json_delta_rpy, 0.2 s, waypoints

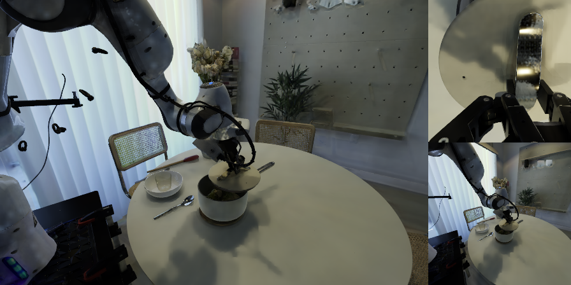R 648 -58 192, 31 2 -95, 3 100 4, 26. Camera 190 -574 603, 53 75 -40, 81 -58 -1

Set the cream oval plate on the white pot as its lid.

{"arm": {"position": {"x": -42.3, "y": 17.1, "z": -4.5}, "rotation": {"roll": -1.9, "pitch": 0.1, "yaw": -1.5}, "grip": 0.00}}
